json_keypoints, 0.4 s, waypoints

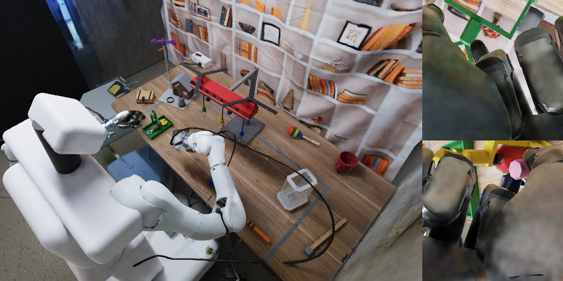R 407 102 115, 65 33 -68, 46 -89 1, 11, tips -38 -151 239, -39 -170 239, -18 -139 143, 9 -133 147, 29 -139 138. L 331 372 106, 59 -73 -35, 80 58 15, 37, tips -15 151 233, -15 196 232, 1 151 133, 23 148 131, 42 154 122. Camera -56 -562 1185, 42 43 -80, 72 -70 0
{"right": {"points": [328.6, 62.0, 196.7, 399.5, 115.4, 114.4, 413.7, 87.9, 114.7], "thumb": [-38.2, -151.0, 238.6], "index": [-38.8, -170.2, 239.1], "middle": [-17.8, -138.6, 143.2], "ring": [9.4, -133.4, 147.4], "little": [29.1, -138.6, 138.4]}, "left": {"points": [259.6, 458.9, 147.9, 353.4, 388.4, 110.0, 307.6, 355.1, 101.7], "thumb": [-14.8, 150.8, 233.1], "index": [-15.2, 195.6, 232.2], "middle": [1.2, 150.7, 133.0], "ring": [22.8, 147.7, 131.4], "little": [41.7, 153.9, 122.1]}}

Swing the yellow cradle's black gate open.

{"right": {"points": [359.1, -71.1, 247.8, 432.9, -22.6, 165.9, 442.0, -40.4, 166.1], "ring": [9.4, -133.4, 147.3]}, "left": {"points": [243.8, 376.2, 181.8, 322.1, 313.3, 109.6, 267.5, 294.9, 91.6], "thumb": [-14.6, 151.6, 232.9]}}
